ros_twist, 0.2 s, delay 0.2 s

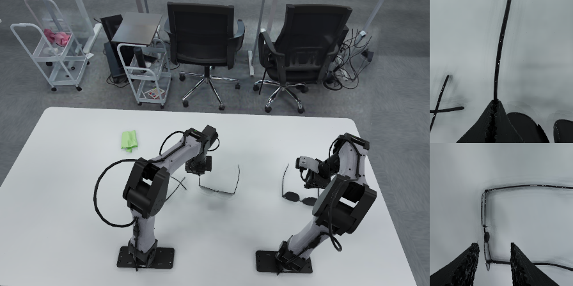R 268 -353 112, -8 30 -95, 94 -30 -18, 34. L 318 75 63, -2 0 -100, 1 -100 0, 2. Camera -96 19 936, 54 0 -84, 3 -100 2

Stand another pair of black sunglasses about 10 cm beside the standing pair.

right_twist: {linear: {x: 0.002, y: 0.002, z: -0.001}, angular: {x: 0.02, y: 0.00, z: 0.00}}
right_gripper: {position: 0.034}
left_twist: {linear: {x: 0.000, y: -0.001, z: -0.002}, angular: {x: 0.00, y: 0.00, z: 0.00}}
left_gripper: {position: 0.001}
